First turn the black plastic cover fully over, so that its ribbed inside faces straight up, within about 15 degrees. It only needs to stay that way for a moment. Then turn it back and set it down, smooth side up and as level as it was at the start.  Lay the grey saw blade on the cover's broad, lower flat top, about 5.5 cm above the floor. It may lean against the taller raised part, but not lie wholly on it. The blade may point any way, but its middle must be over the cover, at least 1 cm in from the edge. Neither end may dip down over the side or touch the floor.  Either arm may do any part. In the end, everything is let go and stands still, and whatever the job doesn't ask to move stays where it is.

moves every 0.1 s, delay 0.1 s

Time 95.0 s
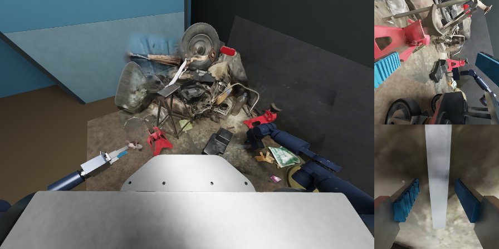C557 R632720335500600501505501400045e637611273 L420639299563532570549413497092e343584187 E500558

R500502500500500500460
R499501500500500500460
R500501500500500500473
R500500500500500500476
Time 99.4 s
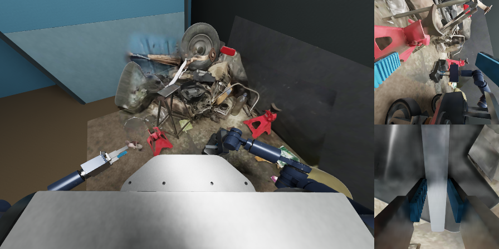C557 R561707327490599510494510401028e618619271 L420639299563532570549413497092e343584187 E500558

R500501500500500500513
hold
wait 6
R501488498
R502476497
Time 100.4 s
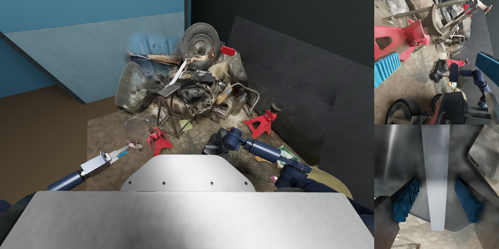C557 R561706327490599510494510401045e619619271 L420640299563532570549413497092e343584187 E500558

R505458496
R507444495
R508439495
R508439494
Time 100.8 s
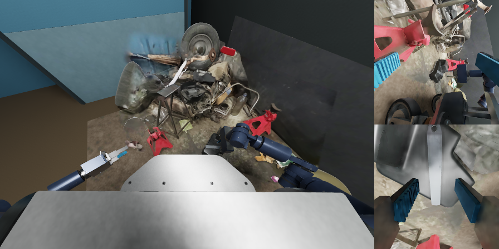C557 R563687324490599510495510401045e623617272 L420640299563532570549413497092e343584187 E500558

R505465497
R502491500
hold
hold
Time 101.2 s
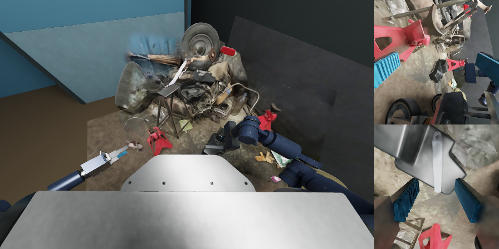C557 R564674324489599511494511401045e626614275 L420640299563532570549413497092e343584187 E500558

hold
hold
hold
hold
